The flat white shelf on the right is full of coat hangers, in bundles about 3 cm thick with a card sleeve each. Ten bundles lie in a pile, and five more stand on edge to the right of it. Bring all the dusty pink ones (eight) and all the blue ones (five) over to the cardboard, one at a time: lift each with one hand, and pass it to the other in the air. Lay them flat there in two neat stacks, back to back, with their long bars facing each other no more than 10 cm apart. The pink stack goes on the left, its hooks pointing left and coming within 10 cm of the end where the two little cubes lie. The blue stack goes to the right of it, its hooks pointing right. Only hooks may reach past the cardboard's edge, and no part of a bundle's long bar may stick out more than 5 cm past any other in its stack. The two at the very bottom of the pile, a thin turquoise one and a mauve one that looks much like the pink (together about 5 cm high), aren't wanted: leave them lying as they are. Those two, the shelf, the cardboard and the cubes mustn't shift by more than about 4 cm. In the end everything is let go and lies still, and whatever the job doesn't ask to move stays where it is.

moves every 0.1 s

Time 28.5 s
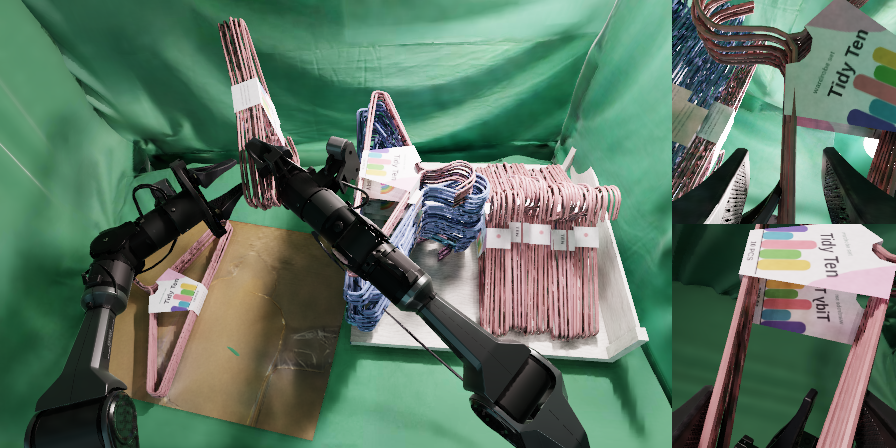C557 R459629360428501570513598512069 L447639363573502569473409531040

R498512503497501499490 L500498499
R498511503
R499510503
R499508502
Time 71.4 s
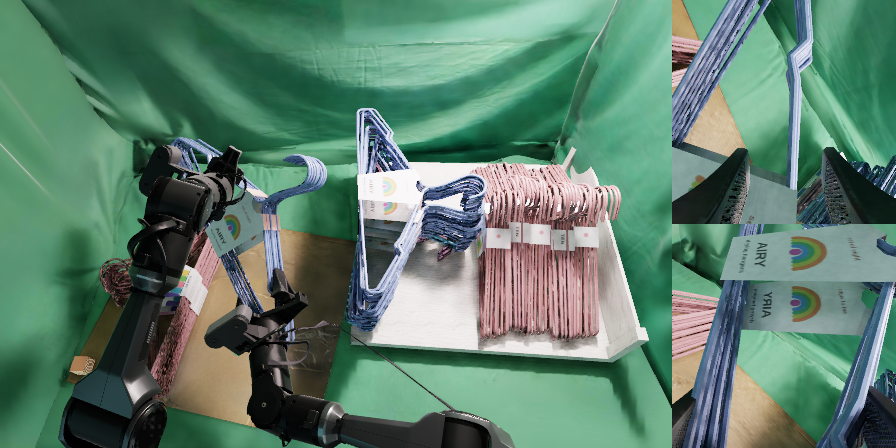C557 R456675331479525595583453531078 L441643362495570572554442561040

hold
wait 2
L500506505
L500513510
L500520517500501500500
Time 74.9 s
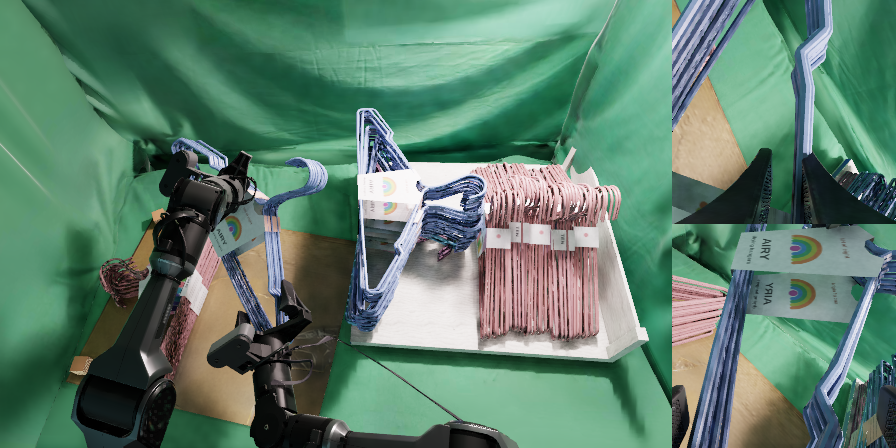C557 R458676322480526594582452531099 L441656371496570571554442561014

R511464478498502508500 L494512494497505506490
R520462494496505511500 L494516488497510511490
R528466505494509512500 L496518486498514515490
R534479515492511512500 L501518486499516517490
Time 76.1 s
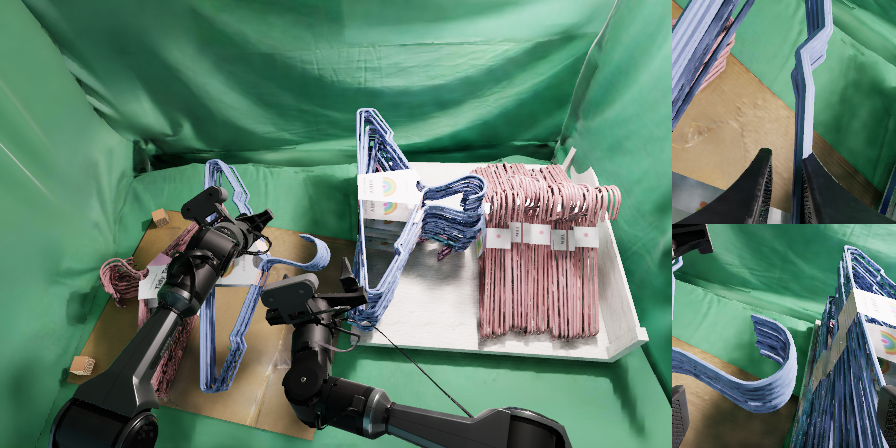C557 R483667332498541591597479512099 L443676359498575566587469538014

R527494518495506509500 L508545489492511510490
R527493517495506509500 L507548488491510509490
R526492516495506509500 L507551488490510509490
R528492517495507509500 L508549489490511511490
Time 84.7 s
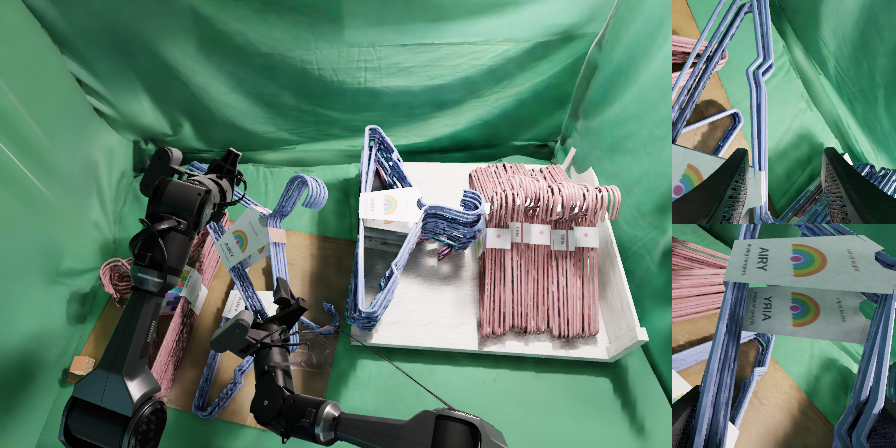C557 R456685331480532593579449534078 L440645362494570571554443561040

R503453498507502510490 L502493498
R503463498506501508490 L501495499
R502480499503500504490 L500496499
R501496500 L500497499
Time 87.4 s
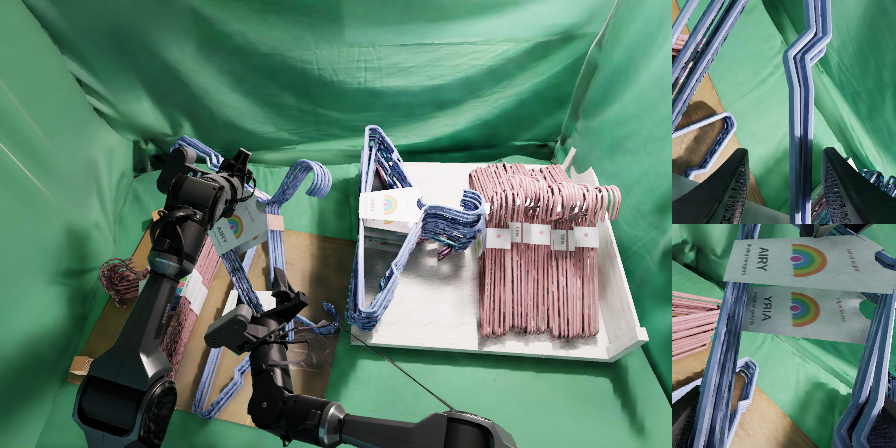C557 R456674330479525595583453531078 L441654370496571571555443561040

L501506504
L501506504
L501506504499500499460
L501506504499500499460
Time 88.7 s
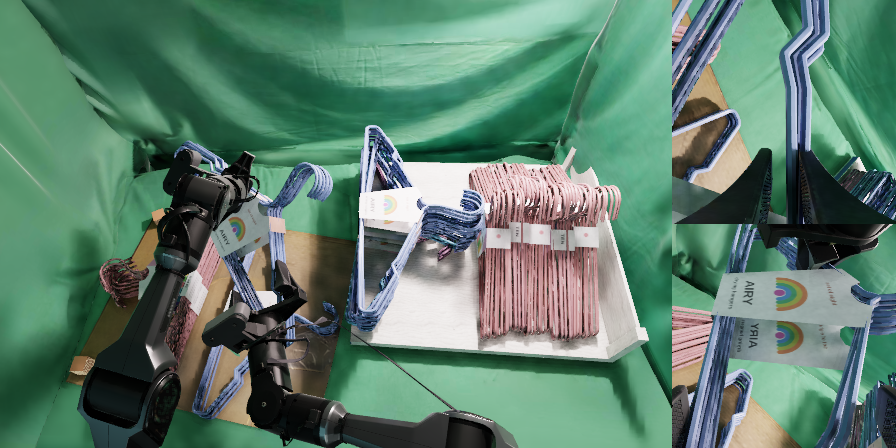C557 R456669331478520595583453529098 L442659372496573568555445563014

R501511500497501499500 L499492498
R500521500495501498500 L499485498504500499490
R499521500495501498500 L499485498504500499490
R499519500496500498500 L499487498503500499490
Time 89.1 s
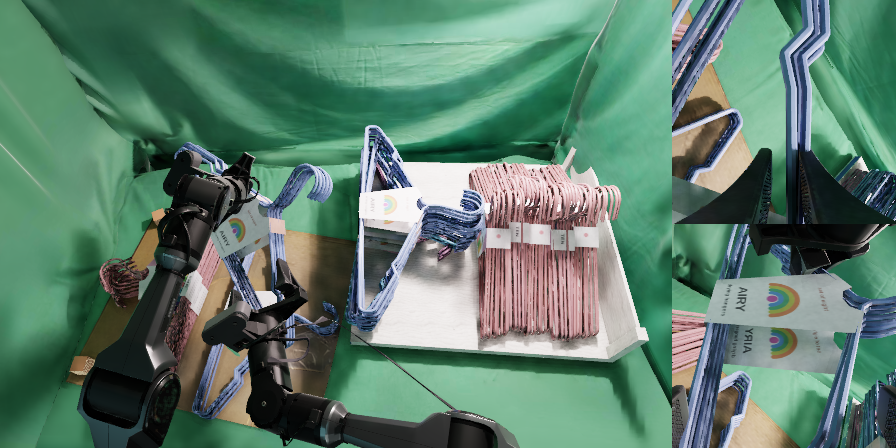C557 R456670331479522595584454529099 L441658371496573568554444563014

R501516491497500498500 L499489499
R504511482498500498500 L500491500502500500490
R506504471 L500494500
R509494464 L500497500
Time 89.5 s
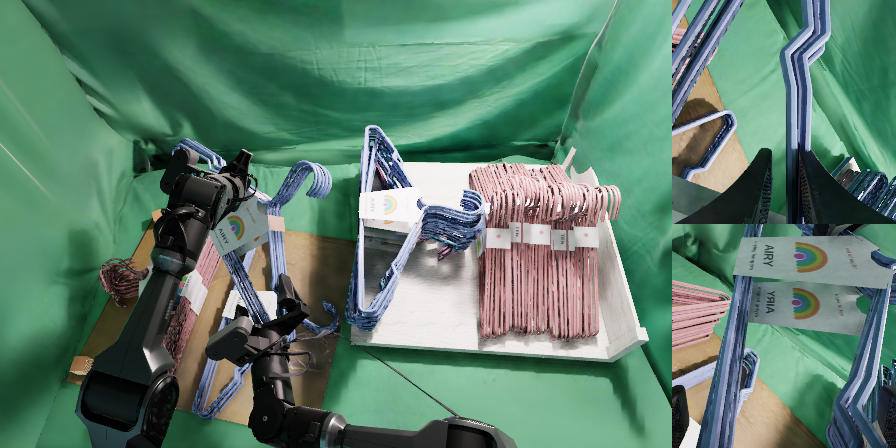C557 R457675325480525595582451531099 L441656371496572569554443562014

R512475471500501506500 L501503498499502503490
R514463481500501509500 L502508495498505505490
R524464497497504512500 L504515492496509509490
R534471509494508512500 L506521490495513513490
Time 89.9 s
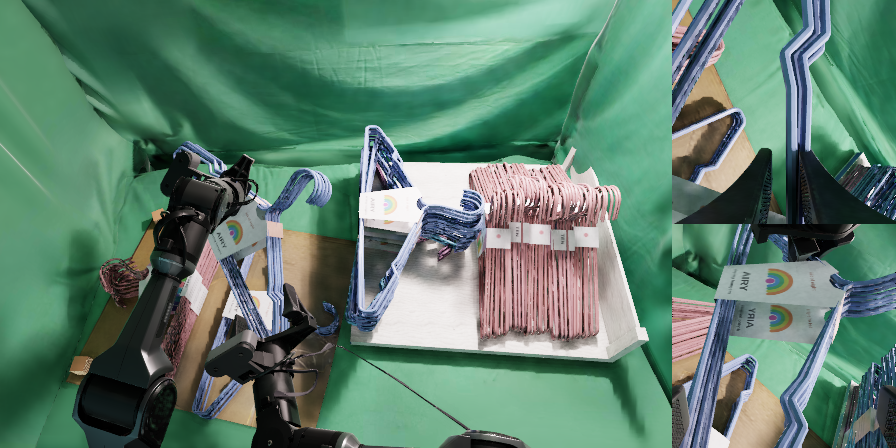C557 R461666319479525595586458530099 L441659369496574567559447561014

R531482511494508509500 L507518493496512511490
R534490516493509509500 L507520493496513512490
R536495519492509509500 L506522492496514513490
R530497516493508508500 L505518493497512511490
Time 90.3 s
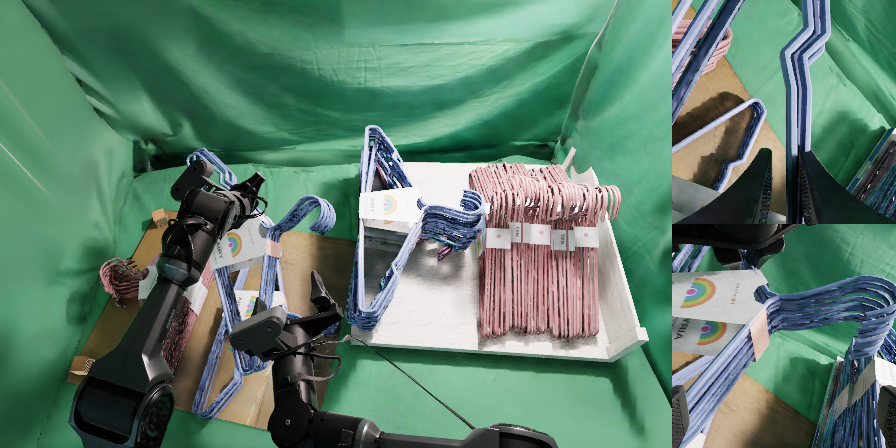C557 R472664323486531594592468524099 L443665366497577564571457555014

R531495517493508510500 L503522491496513513490
R534495517492508512500 L502526489494515514490
R526495513494506509500 L501521492496512512490
R527496515493506510500 L502522491495513512490
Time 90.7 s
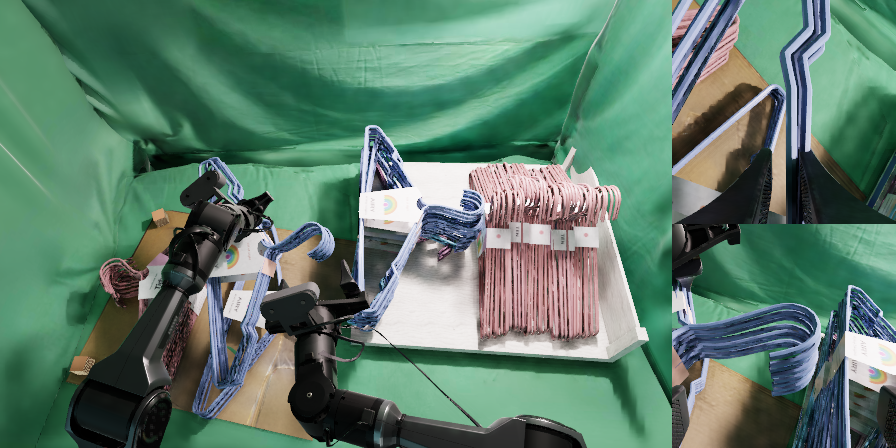C557 R482663328493536593596479516099 L443672363496580560581468548014

R529498518493507511500 L503524490495514513490
R522498514494505510500 L503519492496513512490
R524502517494506509500 L505520491496513512490
R526507519493506509500 L507521491496514512490
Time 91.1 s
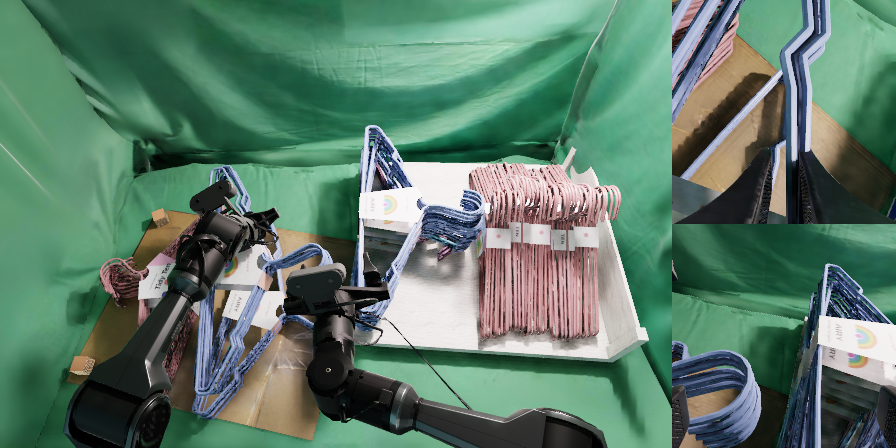C557 R489664332497541591599487509099 L444677360495582557588476541014

R523508518494505508500 L507519492497513512490
R524512520494506508500 L510525490496514512490
R523514520494506507500 L512529490495514512490
R521514519494505506500 L512529490495514512490
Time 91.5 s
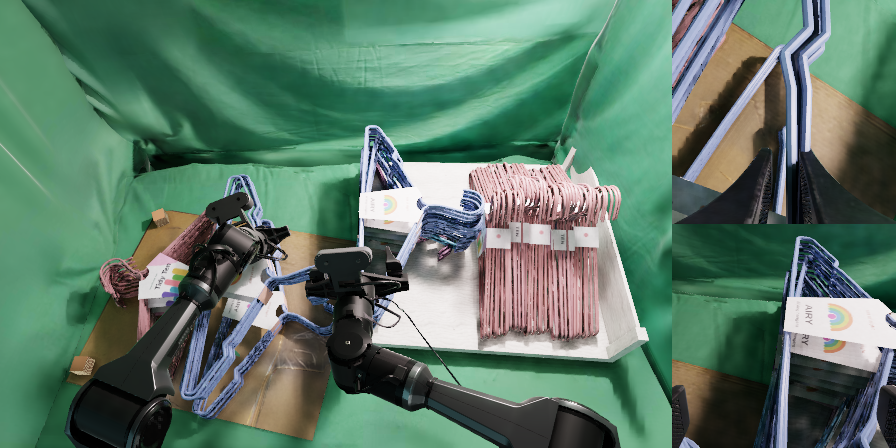C557 R498669338502548588600494501099 L447683357495583555594486530014

R517512516495504506500 L508529491494510509490
R512509512497503506500 L505529493494507507490
R508507510498502505500 L502528494494504506490
R506505508498501504500 L502526495495503506490
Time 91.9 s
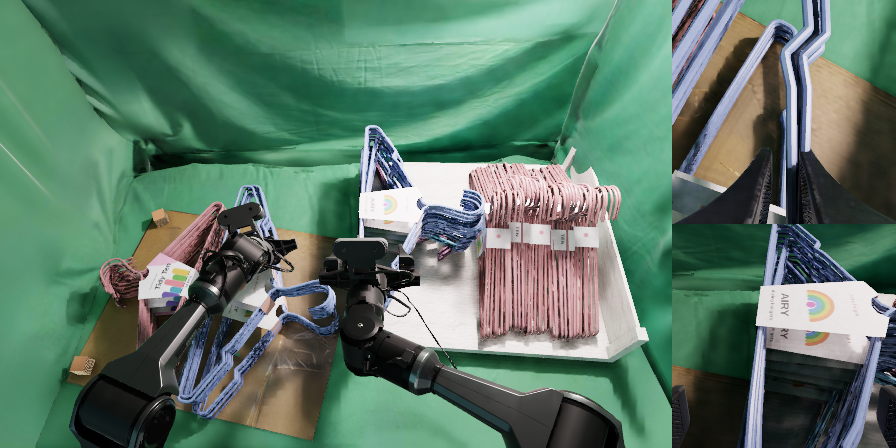C557 R504673342505552585600499494099 L449690354495585552597491524014

R505505507498500504500 L501523495495503505490
R504505506498500503500 L501520495496503505490
R503504505499500503500 L500519495496503504490
R503503505499500503500 L500519495496502504490
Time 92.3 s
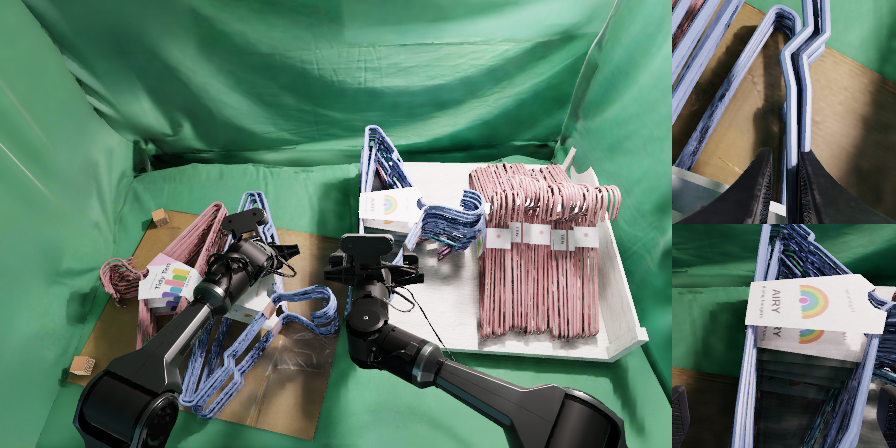C557 R506675344506554584600501493099 L450694354494586550597493524014

R502503505499500503500 L500519496496502504490
R502503505 L500518496496502505490
R500502503 L500515496496503505490
R499501502 L500512496496503504490
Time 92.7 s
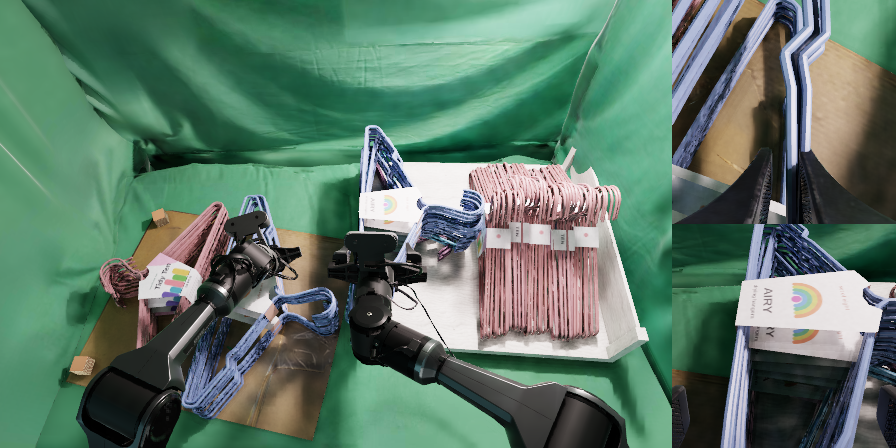C557 R508676345506555583600502492099 L450696353493587549597493525014

R498500501 L499511496497503504490
R498500501 L499510497497503504490
R498499501 L499510497497503504490
R498499501 L499510497497503504490
L499509497497502504490
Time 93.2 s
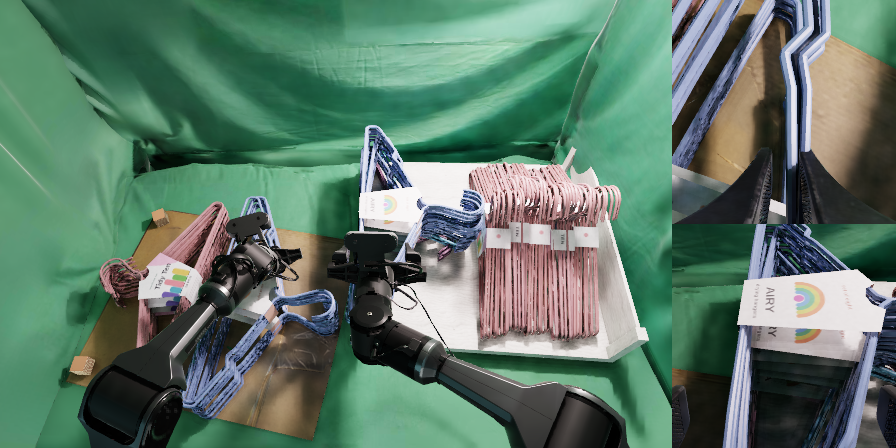C557 R507676345505555583600502492099 L450697353493587548597495523014

L499506497498501503490
L499503498
L498501498
L498500499
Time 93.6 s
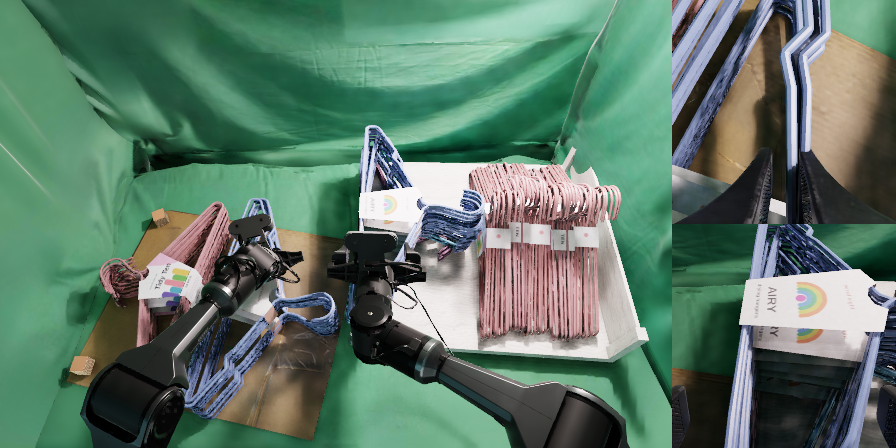C557 R507676345505555583600503493099 L450698353492588548597497522014

L498500499
hold
hold
hold
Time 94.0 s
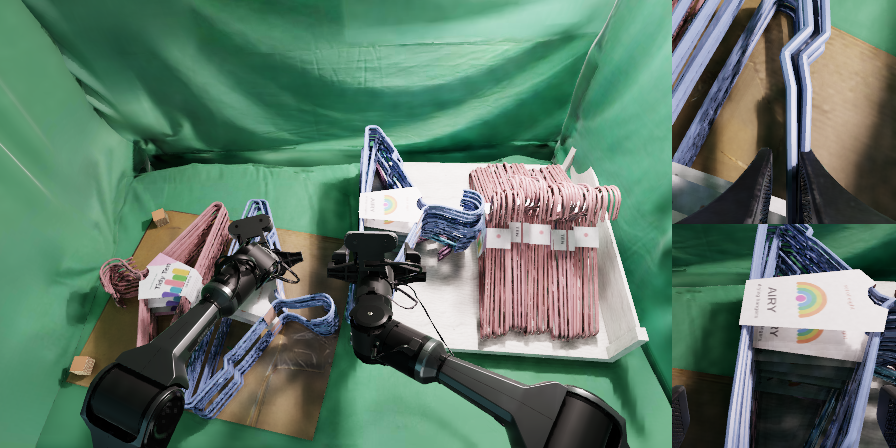C557 R507676345504555583600503493099 L450698352491588547597497522014

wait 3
R503511499 L500512501
R505521497 L501525501
R504528499 L501534501
R502528502500499500500 L502537502
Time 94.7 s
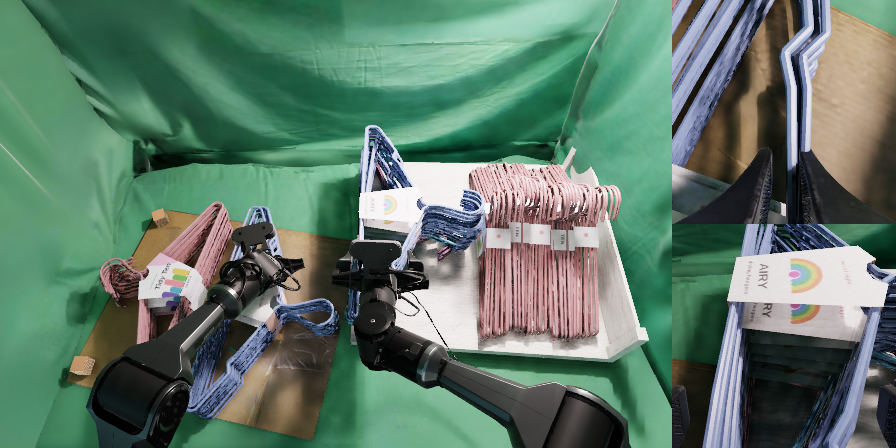C557 R508682344504556583600504493099 L449706352490588546597499523014

R500522504 L502529503
R500520505 L502520503
R499514504 L501510503
R499509503 L500506502
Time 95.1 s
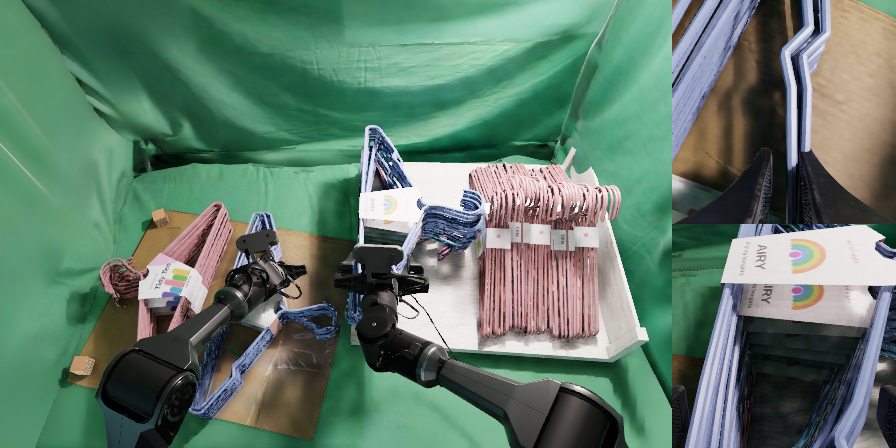C557 R509687345502556583600506493099 L450711352490588547597499523014

R499506502 L501505501
R499506502 L501505501
R499506501500499498460 L501505501500501499527
R500505501500500498460 L501505501500501499527
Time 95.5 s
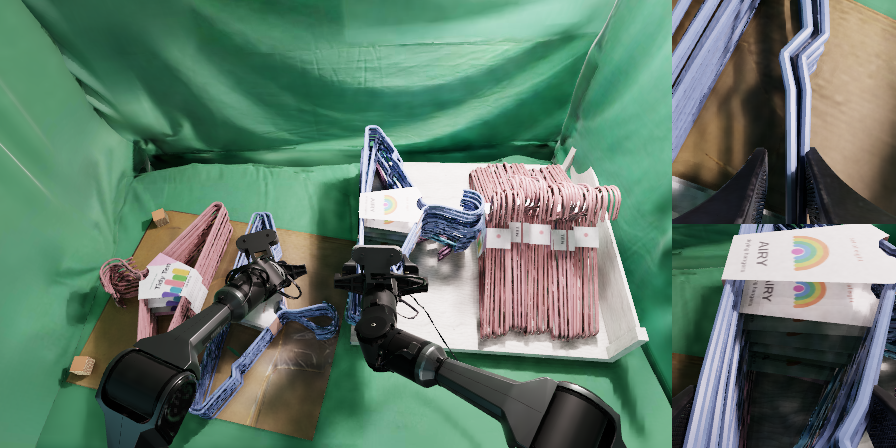C557 R509688345503556583600504494081 L450711353491587548598498522029

R500503501500500499460 L501505501500501499520
R499502500500500499460 L500506498
R499502500500500499460 L499506497
R500502500500500499460 L499505497
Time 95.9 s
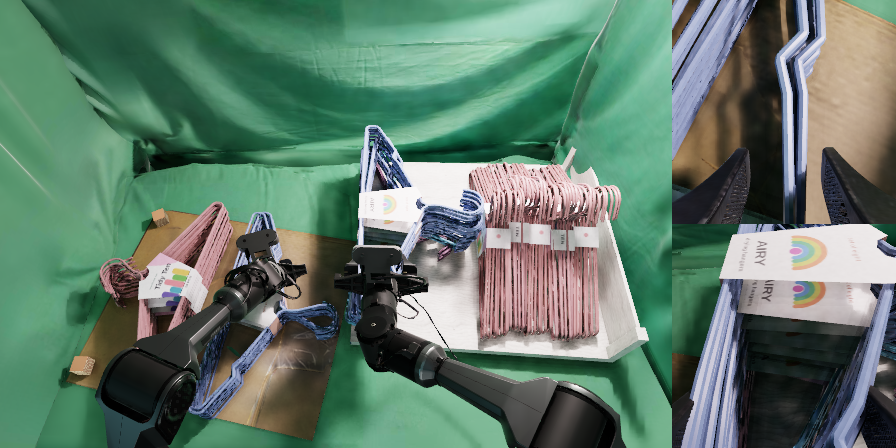C557 R509688345503555583600504494078 L450712353491587548598498521040

L500503498
L500502499
L500502499
L501496496
L501490494498499499500
R500491500501500501490 L502478491
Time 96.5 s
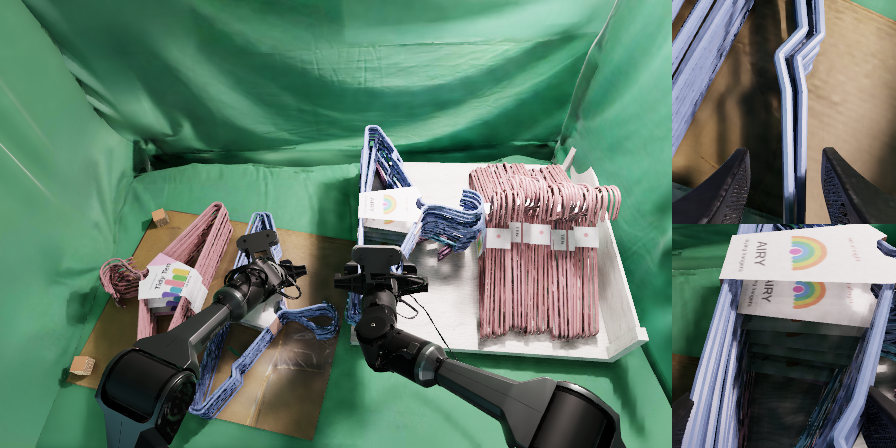C557 R509688345503555583600504494078 L450712353492587548598498521040

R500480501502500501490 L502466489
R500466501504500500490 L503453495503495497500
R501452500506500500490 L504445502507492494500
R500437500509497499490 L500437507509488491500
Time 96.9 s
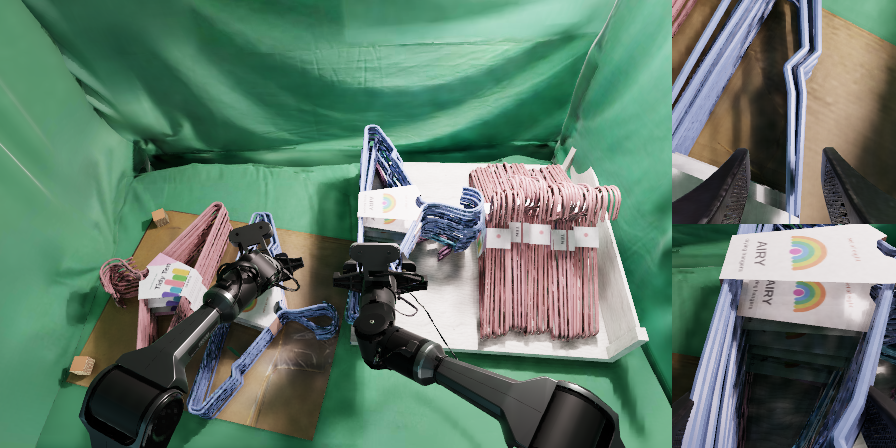C557 R508686346504556583600501494077 L450699351492587549596495526040

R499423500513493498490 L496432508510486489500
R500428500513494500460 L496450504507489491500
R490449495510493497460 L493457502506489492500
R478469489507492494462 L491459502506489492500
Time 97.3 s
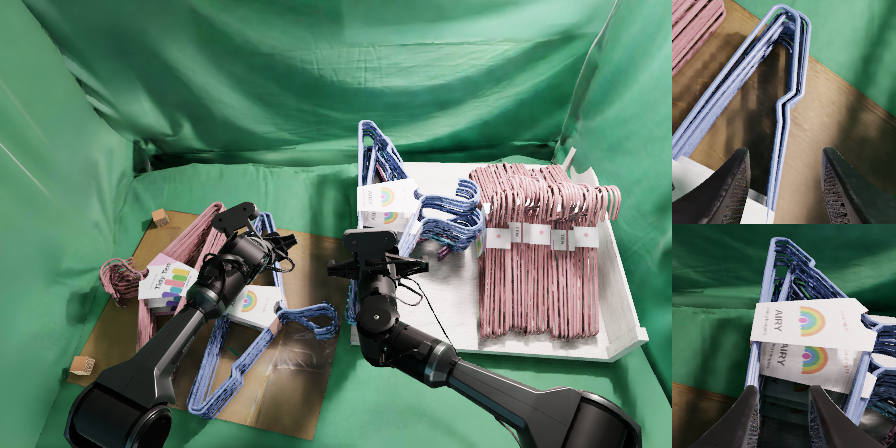C557 R505669346499547588600498502015 L450684353494584554592484535040

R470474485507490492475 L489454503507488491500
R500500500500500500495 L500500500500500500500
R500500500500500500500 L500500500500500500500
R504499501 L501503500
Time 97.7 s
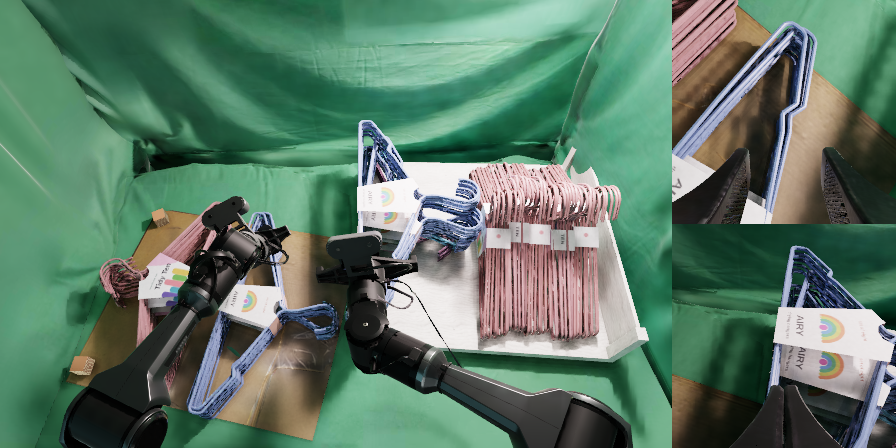C557 R502668345498545589600493506000 L448681353493583555590481540040

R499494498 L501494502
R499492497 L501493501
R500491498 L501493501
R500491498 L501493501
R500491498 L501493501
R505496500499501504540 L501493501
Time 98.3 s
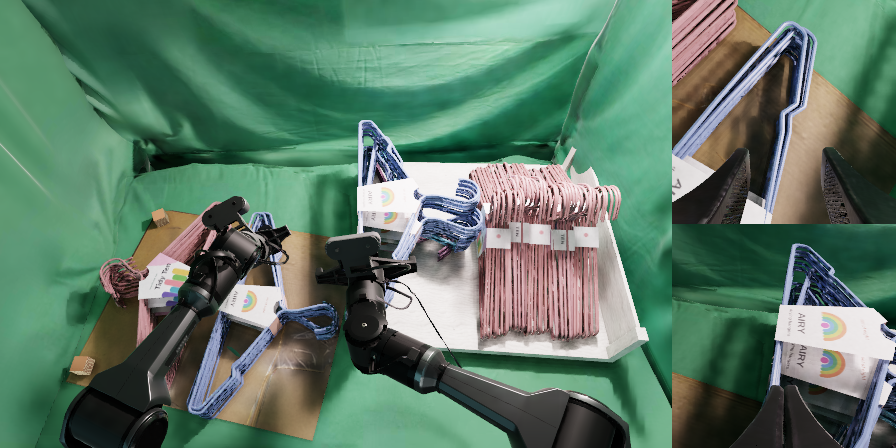C557 R501669345498546589599492507006 L448681354493583555590481540040

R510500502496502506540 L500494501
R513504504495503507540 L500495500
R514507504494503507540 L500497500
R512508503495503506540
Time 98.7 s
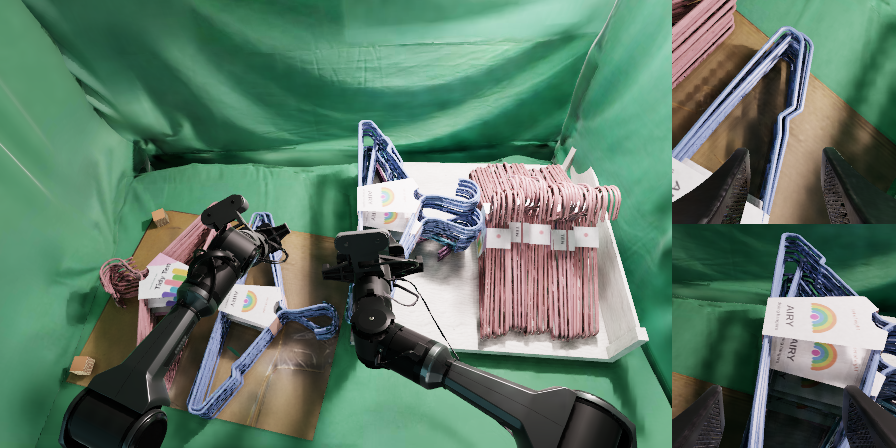C557 R505671346499549587600497503070 L448680354494583556589480540040

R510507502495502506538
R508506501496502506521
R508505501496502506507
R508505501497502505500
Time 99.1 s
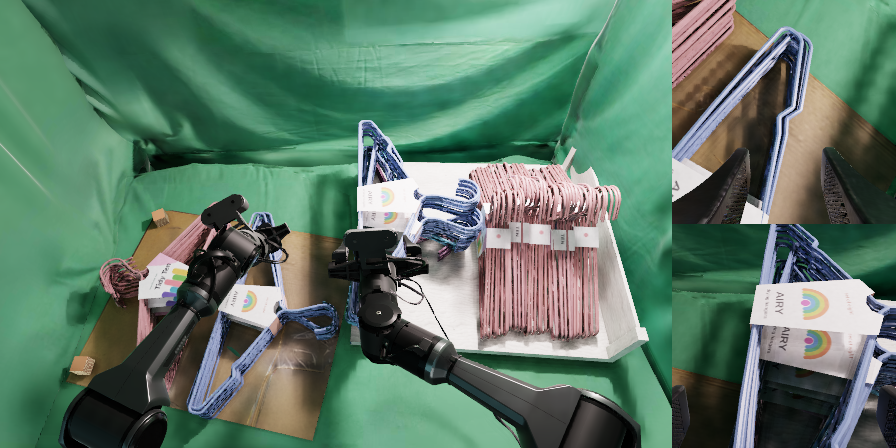C557 R507673346499552585600500501099 L448680354494583556589480540040

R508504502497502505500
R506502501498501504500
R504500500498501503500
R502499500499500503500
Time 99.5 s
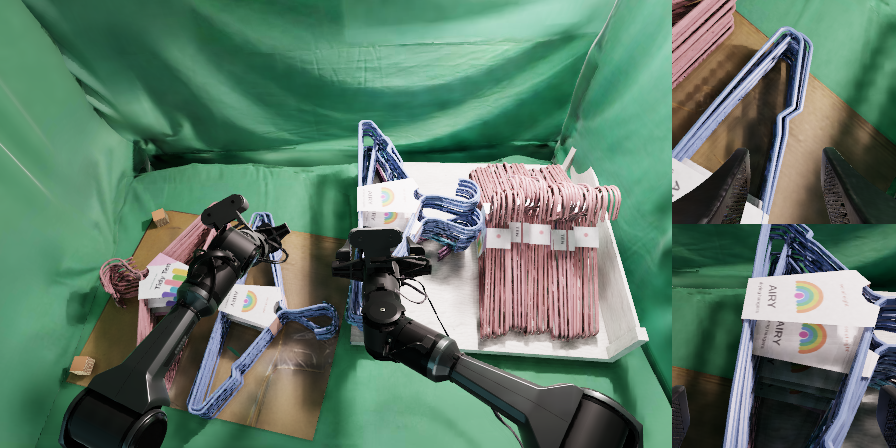C557 R508675347499554584600502500099 L448680354494583556589480540040

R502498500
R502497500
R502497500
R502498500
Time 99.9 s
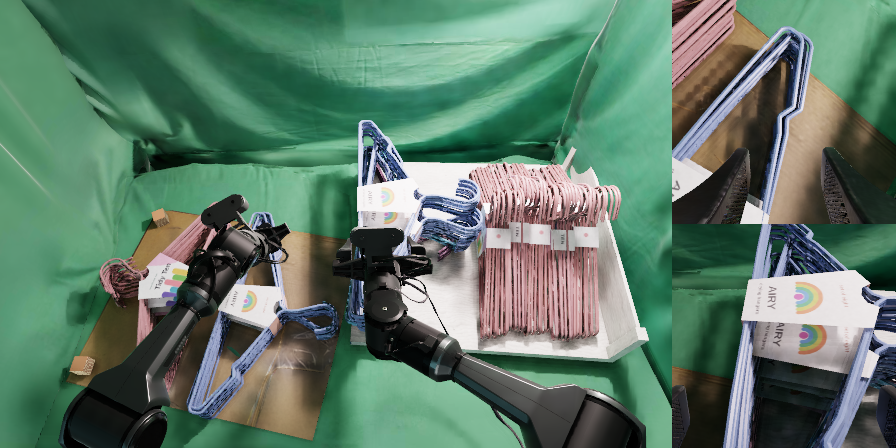C557 R508674347498555584600503500099 L448680354494583556589480540040

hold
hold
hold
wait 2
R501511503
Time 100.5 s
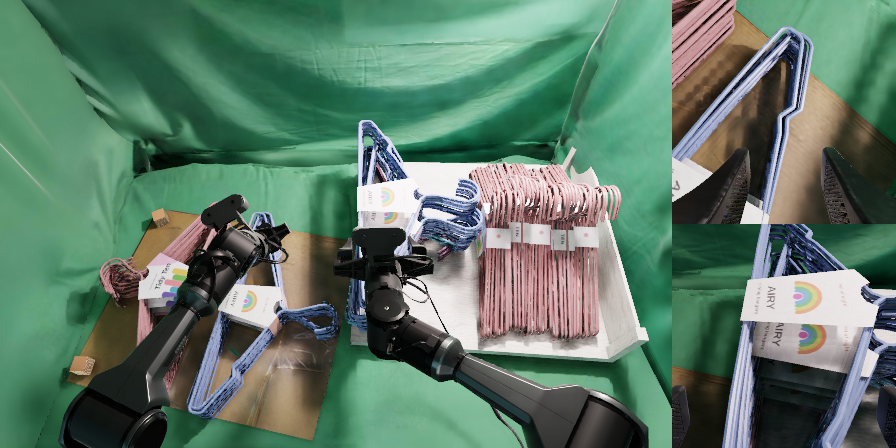C557 R509674347498555584600505500099 L448680354494583556589480540040

R501521506500501499500
R501523507
R500523507
R499522507
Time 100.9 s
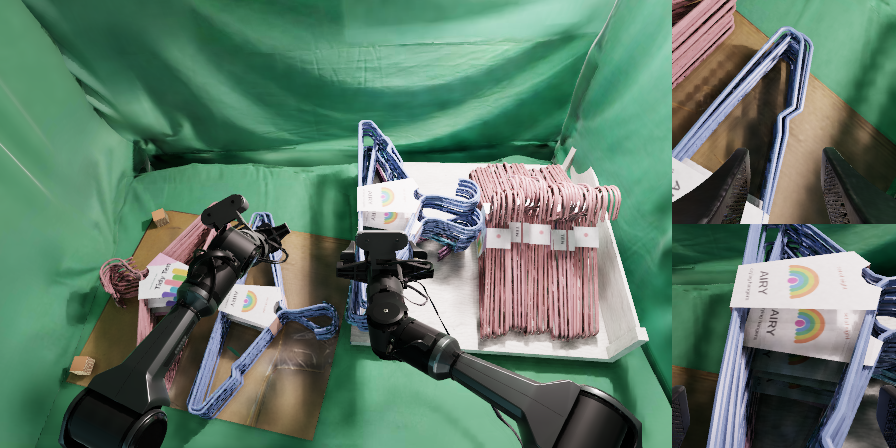C557 R509680348498555584600506498099 L448680354494583556589480540040

R499520506
R499517506500500497500
R499515505
R499512504
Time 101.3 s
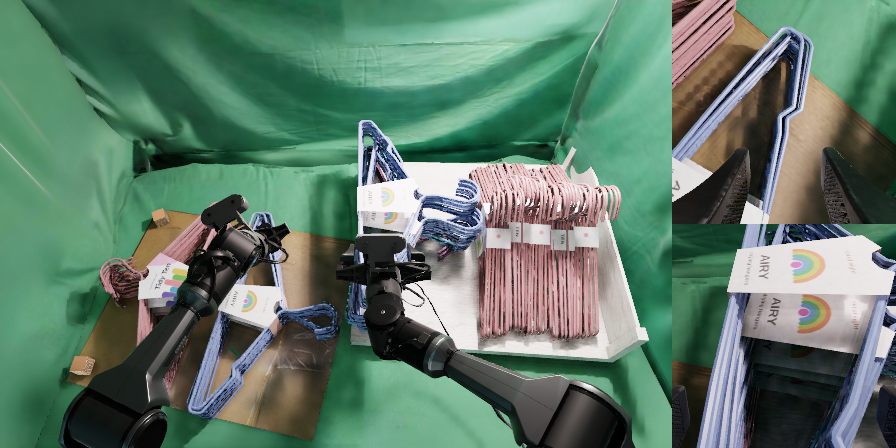C557 R509684349498555583600506499099 L448680354494583556589480540040

R499511504
R499512504
R499514504
R500512503
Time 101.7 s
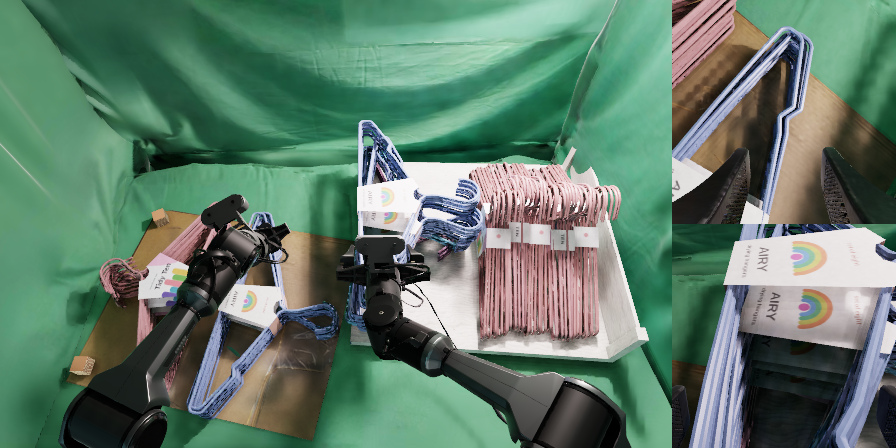C557 R509687350498555583600506498099 L448680354494583556589480540040

R500509502
R500507502
R499505502
R499505502
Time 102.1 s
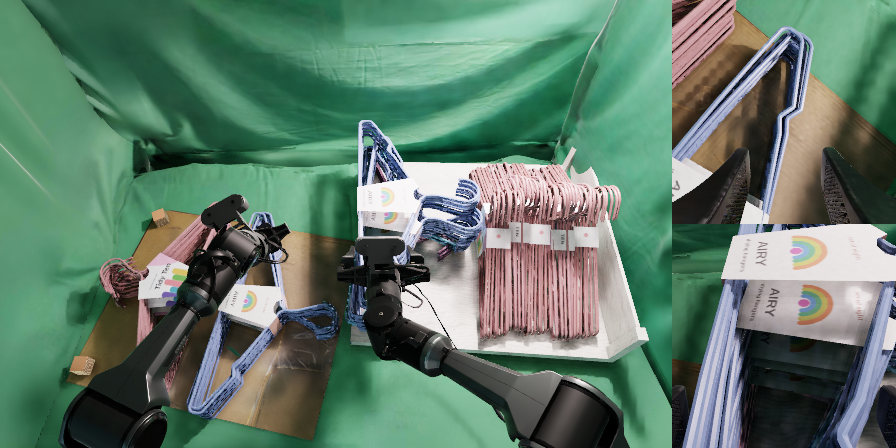C557 R509688350498555583600505498099 L448680354494583556589480540040

R499504501500500498460
R499504501499500499460
R500504501499500499460
R499504500499500499460
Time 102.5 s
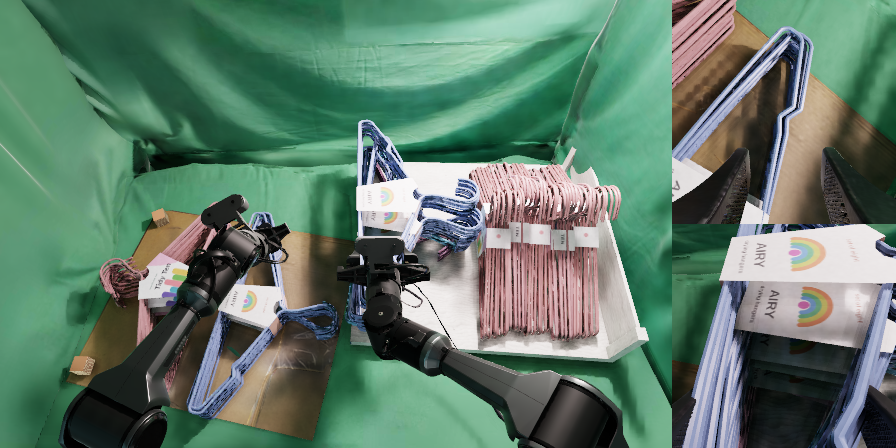C557 R509687350499555584600505499078 L448680354494583556589480540040

R499504500499500499460
R500503500499500499460
R500503499
R500503499
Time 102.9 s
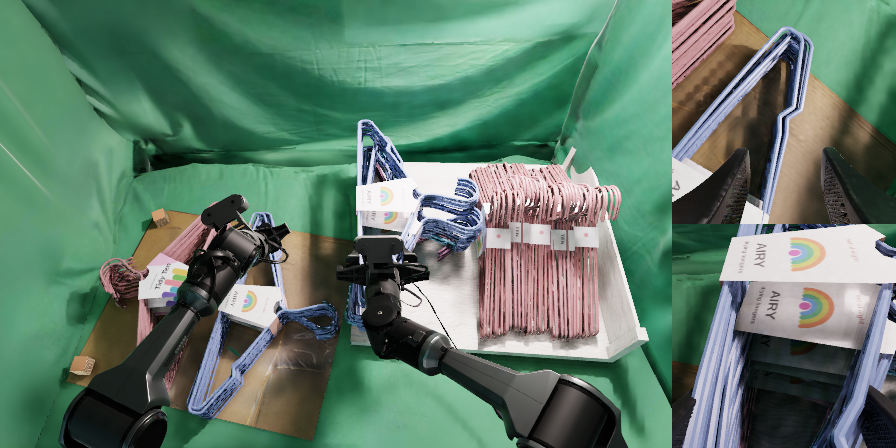C557 R509687350499555584600505499078 L448680354494583556589480540040

R500503499
R500503499
R500503499
R500502499
R500502499
R501502500
R501502500
R500502499
R500502499
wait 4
R501491500501500501490
R501480500503499501490
R501466500504499500490
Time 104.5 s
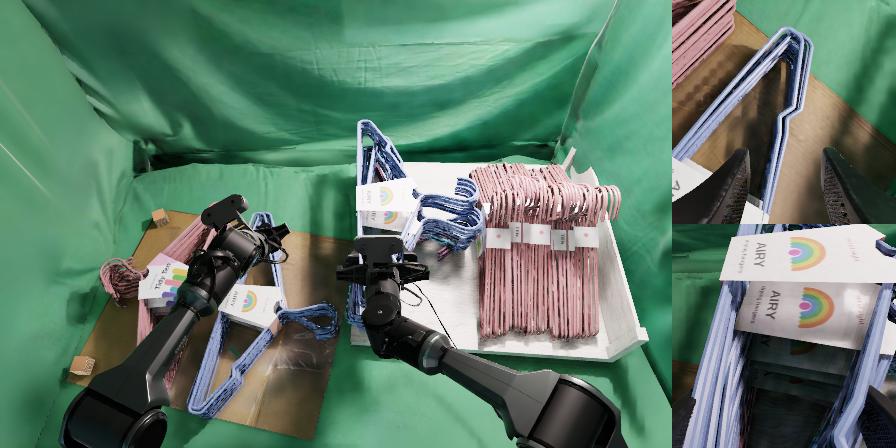C557 R509687350499555583600503499078 L448680354494583556589480540040

R501453500506500500490
R502455500506500501490
R501458500507501504490
R501460501508501506490
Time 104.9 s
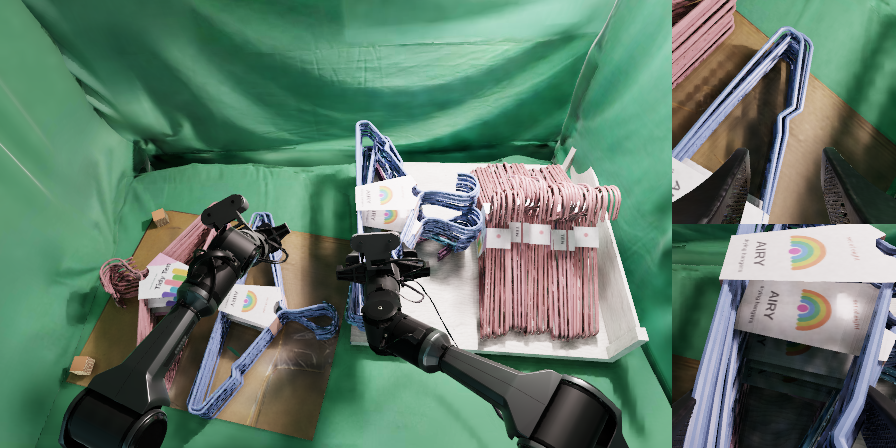C557 R509686350501557582600498500078 L448680354494583556589480540040

R501460501508501506490
R501461501508501506490
R500460501508501506490
R501463502508501506490
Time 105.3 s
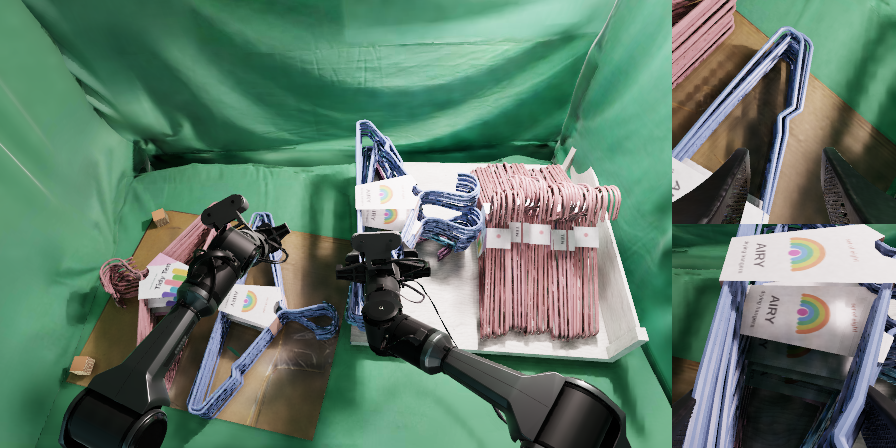C557 R509683350500556583600501499078 L448680354494583556589480540040

R501469503507501505490
R501479503505501503490
R500489503503500500490
R500496502
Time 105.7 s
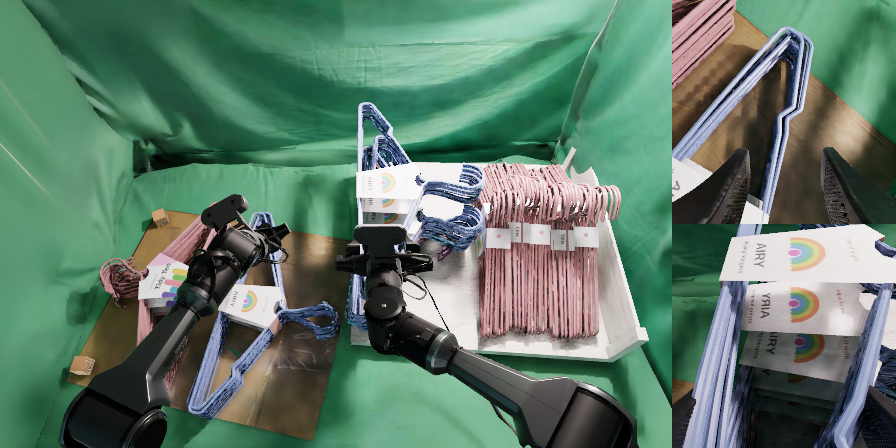C557 R509677350499552585600505498078 L448680354494583556589480540040

hold
hold
hold
R492495497502498499490 L499494501501498499500
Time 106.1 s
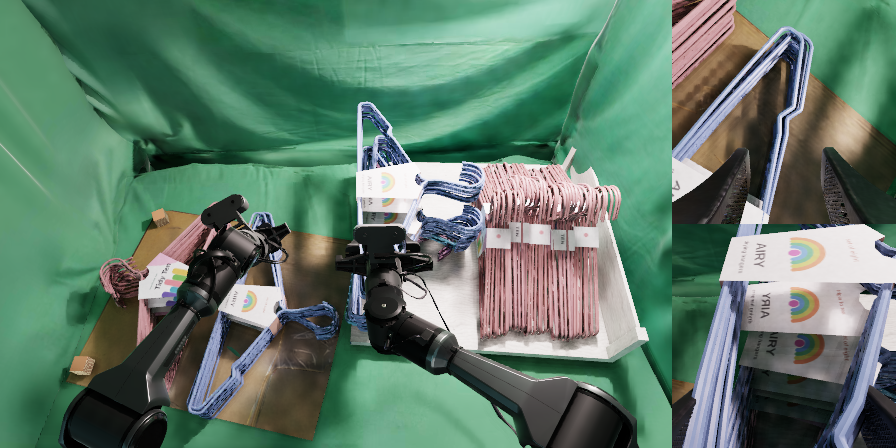C557 R509677350499552585600504498078 L448680354494583556589480540040

R484489494503497498490 L498488503502496497500
R474483487503494497490 L497481504503494495500
R467481481503492495490 L496477505504492493500
R467486480502492494490 L495478505504492493500
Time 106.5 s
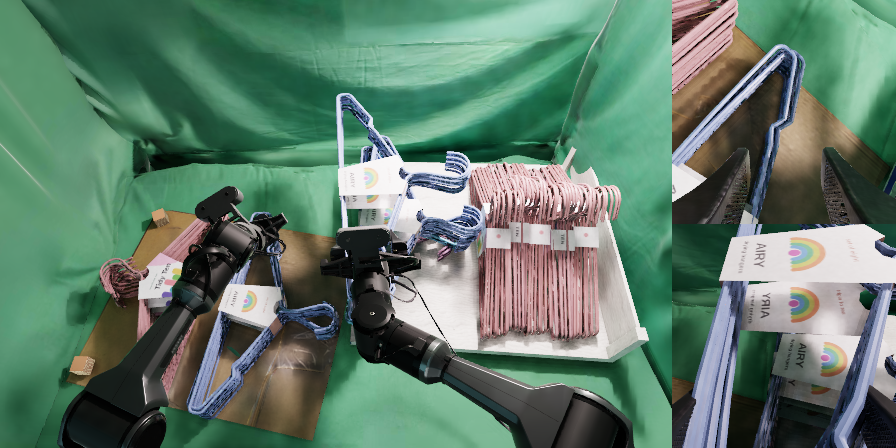C557 R501669347495547588600501506078 L448673356494580559587475543040

R465493479501491492490 L494477505504491492500
R463499480500491489490 L494476505504490491500
R468504484500492489490 L494480504503491492500
R465507487503492488490 L494477504504491491500
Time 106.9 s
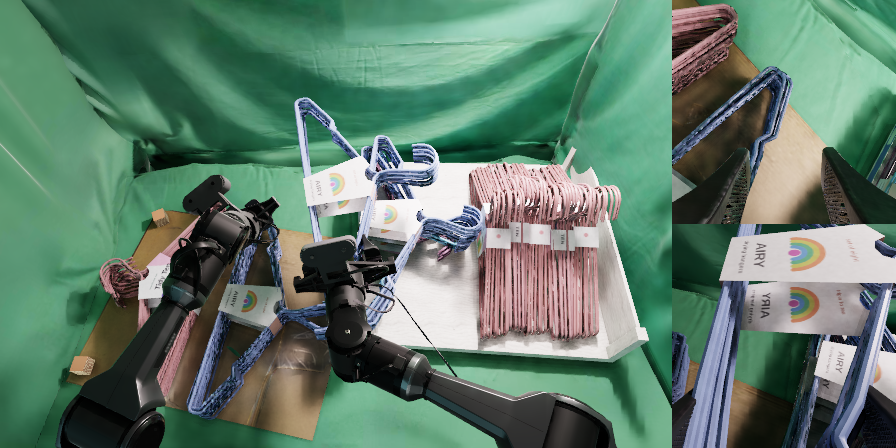C557 R492666342491546588599491515078 L447666357494578562582467548040

R461509490506491487490 L493475505504490490500
R470508494506494490490 L494481503503492492500
R467508493508493490490 L493480503503492492500
R464508491510493490490 L493479504504491491500
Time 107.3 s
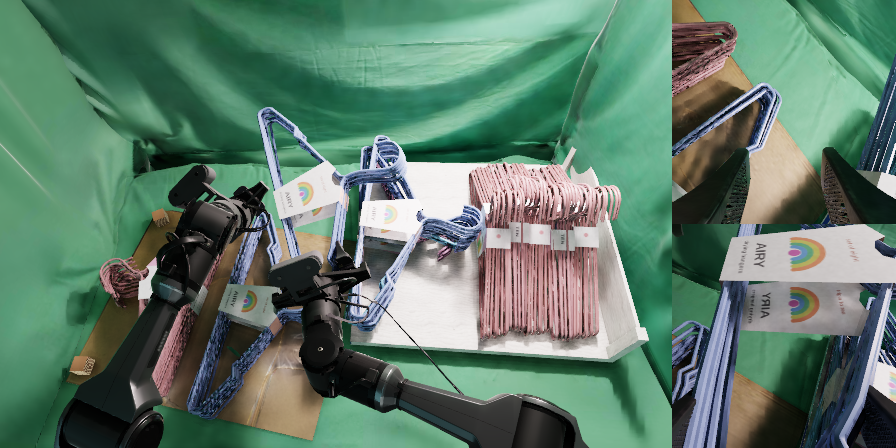C557 R480668339488541590595477523078 L445658359495575566574458553040

R470507493509494492490 L494482504503492492500
R468510488508494492490 L495482504503492492500
R468511486508494492490 L494483503503493492500
R469512485508495492490 L494485504502493492500
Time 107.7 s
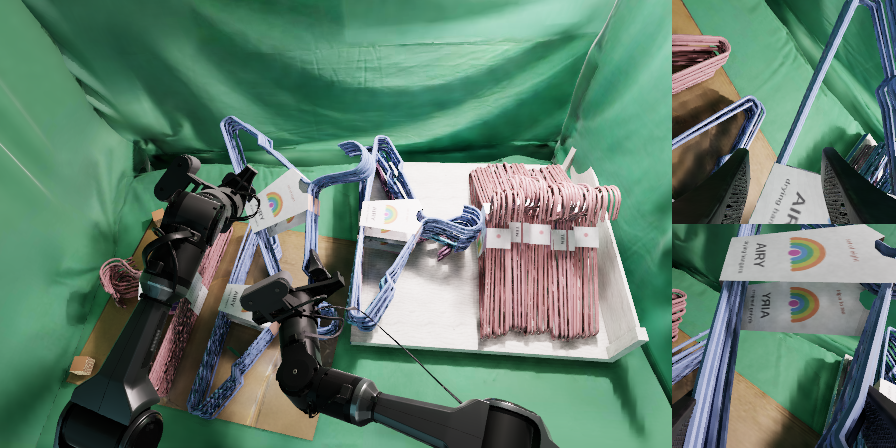C557 R469671336484534593590466528078 L443650360495571570566450556040

R478509489506496494490 L496492503501495494500
R482507491505497495490 L497494503501495495500
R485505494505498497490 L497497503500495496500
R486505495505499497490 L497496504500495496500
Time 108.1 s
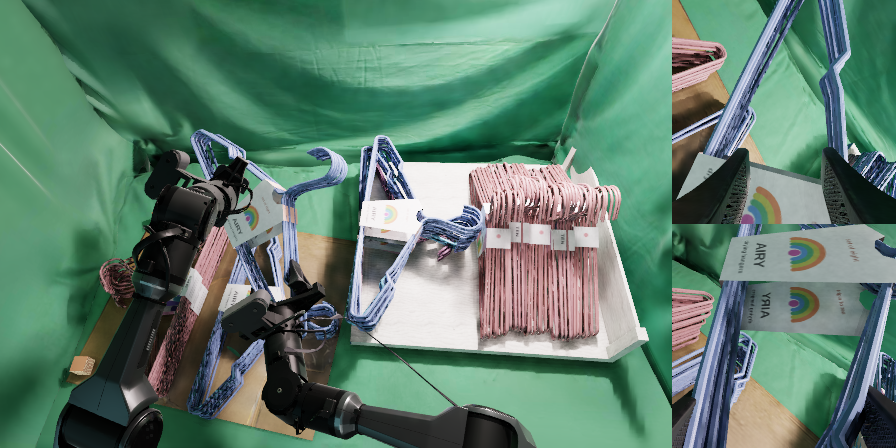C557 R462673333480529593586459531078 L442646361495570572561445558040

R488505496504500497490 L497497504500496496500
R490505495503500498490 L497499504500497497500
R492504496503500498490 L498501503500497497500
R493503497503500499490 L498502503499498497500
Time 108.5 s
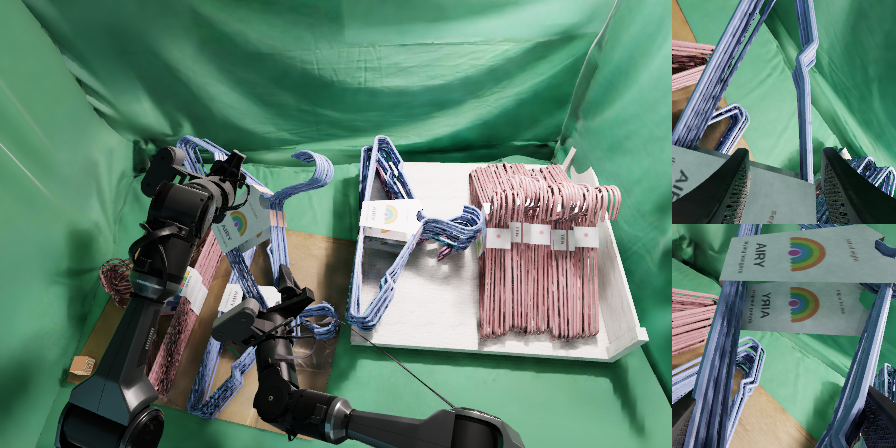C557 R458674332479527594584455532078 L442643361495569573558443558040

R494503497503500499490 L498502503499498497500
R494503497 L498501504499498497500
R496502497502501499490 L499502504499498498500
R498502498 L500504503
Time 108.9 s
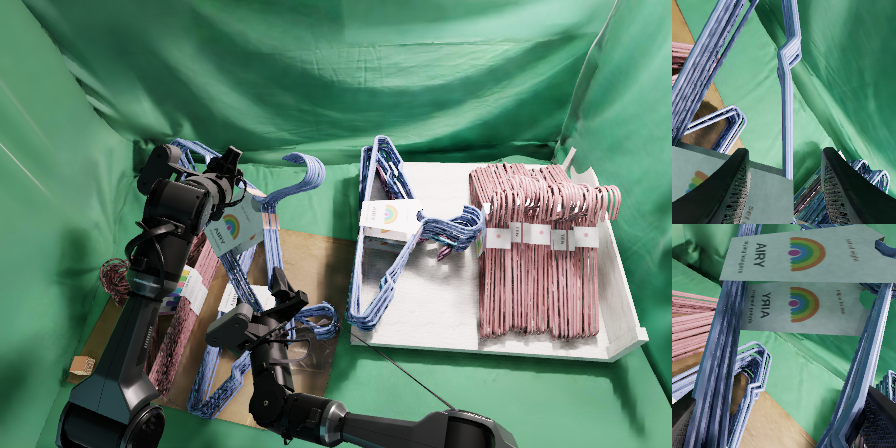C557 R456674331478525594583454532078 L441642361495568573556442558040

L500506503
R502501501 L499506503
R503501501 L499506503
R503501501 L499506503
